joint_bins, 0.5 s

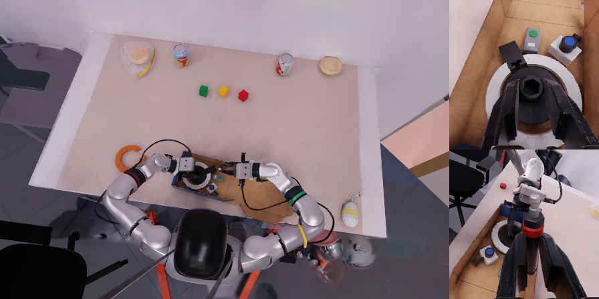R joints -73 -73 75 -6 59 -19 45, 274 -19 167, 5 95 -30, 93 7 37, 13. L joints -74 69 -94 9 -59 -10 -48, 283 80 40, 3 -77 -63, -100 -4 0, 26. Camera 2 -39 1057, 36 2 -93, 10 -99 2

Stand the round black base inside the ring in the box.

121 125 126 143 114 119 154 0 128 128 128 128 128 128 128 1
